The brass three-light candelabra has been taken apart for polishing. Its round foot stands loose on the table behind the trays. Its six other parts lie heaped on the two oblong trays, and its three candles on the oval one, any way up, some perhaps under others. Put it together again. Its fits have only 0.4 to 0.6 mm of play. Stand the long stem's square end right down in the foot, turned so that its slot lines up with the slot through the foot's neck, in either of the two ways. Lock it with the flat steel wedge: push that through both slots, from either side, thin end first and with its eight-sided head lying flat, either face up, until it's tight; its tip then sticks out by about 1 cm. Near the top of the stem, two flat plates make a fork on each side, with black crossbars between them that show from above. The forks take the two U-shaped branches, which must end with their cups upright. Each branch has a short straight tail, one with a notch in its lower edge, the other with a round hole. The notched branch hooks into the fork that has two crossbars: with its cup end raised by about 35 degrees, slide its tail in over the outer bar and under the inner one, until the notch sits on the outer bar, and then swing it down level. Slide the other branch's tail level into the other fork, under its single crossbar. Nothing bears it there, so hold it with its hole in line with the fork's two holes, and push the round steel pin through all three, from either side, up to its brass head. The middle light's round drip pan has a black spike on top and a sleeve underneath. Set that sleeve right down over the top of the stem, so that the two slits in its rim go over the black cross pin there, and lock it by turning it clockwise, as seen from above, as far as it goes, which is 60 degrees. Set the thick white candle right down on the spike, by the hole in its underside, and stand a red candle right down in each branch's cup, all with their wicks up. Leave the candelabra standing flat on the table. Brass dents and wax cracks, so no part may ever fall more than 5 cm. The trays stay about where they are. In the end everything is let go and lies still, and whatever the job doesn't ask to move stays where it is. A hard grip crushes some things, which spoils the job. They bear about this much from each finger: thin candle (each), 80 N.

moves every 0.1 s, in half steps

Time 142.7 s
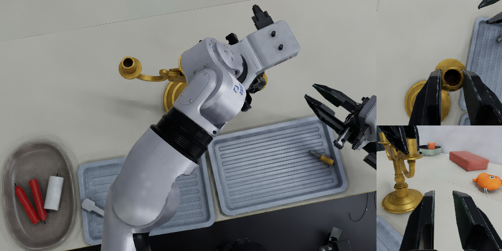C577 R550675303421501562562501579018e597646244 L529668307546586522544500410020e491630258

L509498498
L509498498
L507498497
L505498497
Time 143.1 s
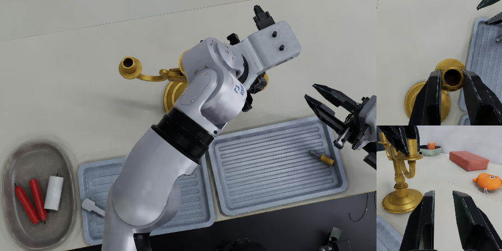C577 R550675303421501562562501579018e597646244 L529668307546586522543500410020e491630258

L504498499
hold
hold
hold
